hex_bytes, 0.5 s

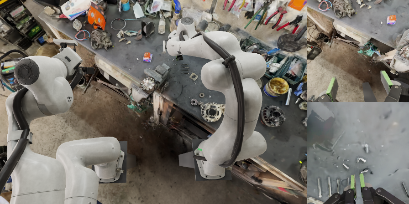R 169 1044 690, -1 100 -1, -11 1 99, 11. L -333 688 389, -1 87 50, 100 0 1, 87. Camera 1088, -1 94 33, 100 1 0

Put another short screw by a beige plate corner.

9758BB8027FB7F5723DF3800800800800800800007
